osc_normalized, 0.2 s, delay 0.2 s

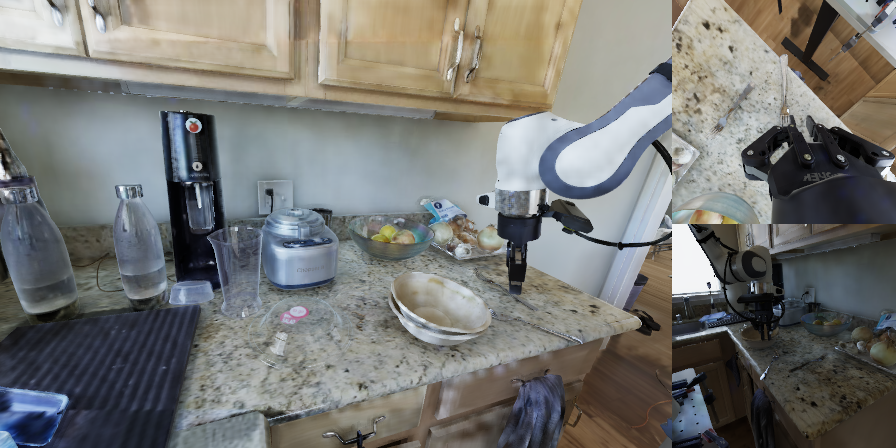R 412 99 107, -10 -16 -98, -60 79 -7, 26. Camera 89 679 398, 87 -39 -31, -39 -92 5

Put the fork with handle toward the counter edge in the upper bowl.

[-0.001, -0.044, -0.009, 0.018, 0.022, 0.000, 0.42]
